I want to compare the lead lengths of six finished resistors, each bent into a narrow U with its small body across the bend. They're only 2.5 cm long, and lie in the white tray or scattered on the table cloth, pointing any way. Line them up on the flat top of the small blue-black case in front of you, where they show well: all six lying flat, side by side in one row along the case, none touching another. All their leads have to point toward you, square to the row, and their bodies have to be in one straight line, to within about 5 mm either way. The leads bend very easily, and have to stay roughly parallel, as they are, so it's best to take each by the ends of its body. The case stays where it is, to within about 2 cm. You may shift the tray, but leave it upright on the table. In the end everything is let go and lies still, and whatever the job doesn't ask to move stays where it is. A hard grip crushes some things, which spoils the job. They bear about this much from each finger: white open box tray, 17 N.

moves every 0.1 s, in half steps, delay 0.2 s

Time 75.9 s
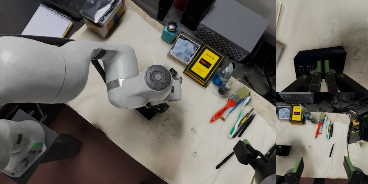C578 R576654246525588540586500448087e486610126 L512735291499600501573501432009e425594273

L486500488
L486500488
L486500488
L486500488
L486498488
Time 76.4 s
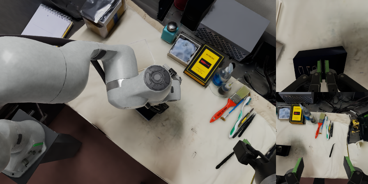C578 R576654246525588540586500448087e486610126 L512736291499600501574501432009e425594273

L487496490
L487494490
L487494490
L487492490
L490492493
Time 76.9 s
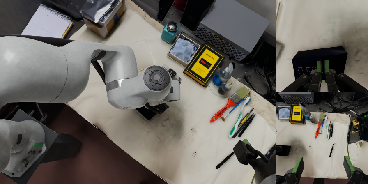C578 R576654246525588540586500448087e486610126 L512737290500600500574500433009e425594274

L490488497
L493488500
L494488502
L496492501
hold
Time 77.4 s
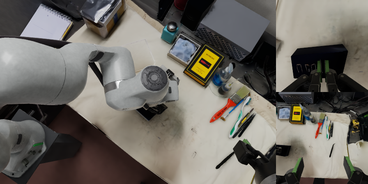C578 R576654246525588540586500448087e486610126 L511736289500600500575500434009e425594273

hold
hold
L503504500
L503504500
L503504500
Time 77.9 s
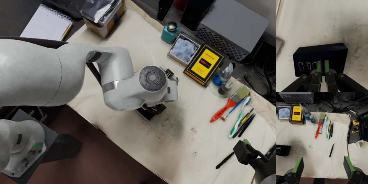C578 R576654246525588540586500448087e486610126 L510735290501600500575500433009e424593272

L503504500
L503504500
L503504500
L503504500
L503504500
hold
L503504500
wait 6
